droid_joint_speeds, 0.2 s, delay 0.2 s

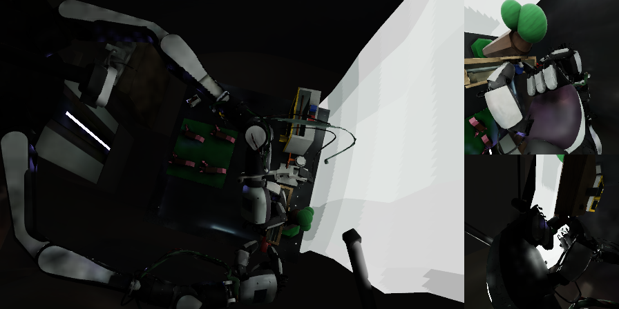R joints -17 -64 109 -70 26 66, 601 -238 196, 4 94 -34, -100 4 1, 25, tips 19 97 72, 20 47 77, 16 74 8, 35 72 0, 52 73 -14. L joints -2 -118 134 121 -51 13, 619 -141 204, 34 0 -94, -2 -100 0, 18, tips 33 -90 67, 30 -44 68, 21 -72 12, 36 -69 -3, 50 -67 -14. Camera 531 -268 1162, -7 25 -97, 97 26 0

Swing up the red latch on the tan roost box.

[0.07, 0.00, 0.26, -0.35, 0.26, 0.32, 0.66, 0.000, 0.000, 0.000, 0.000, 0.000, 0.000, 0.000, 0.000, 0.000, 0.000, 0.000, 0.000, 0.000, 0.000, 0.000, 0.00, 0.00, 0.00, 0.00, 0.00, 0.00, 1.00, 0.000, 0.000, 0.000, 0.000, 0.000, 0.000, 0.000, 0.000, 0.000, 0.000, 0.000, 0.000, 0.000, 0.000, 0.000]
